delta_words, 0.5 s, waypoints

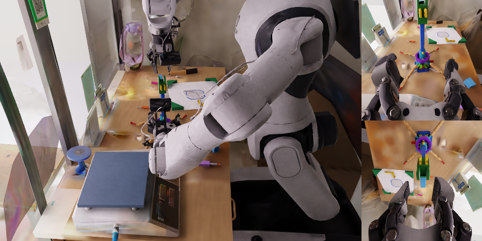R -68 512 1041, 1 100 1, -98 1 -21, 43. L -57 619 889, -9 9 99, 100 0 9, 81. Camera 825, 0 58 82, 100 0 0

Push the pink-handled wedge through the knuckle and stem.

R left 4 up 6 away 6 tipnear 1 cw 2 open 1 L up 5 away 9 ccw 1 open 1
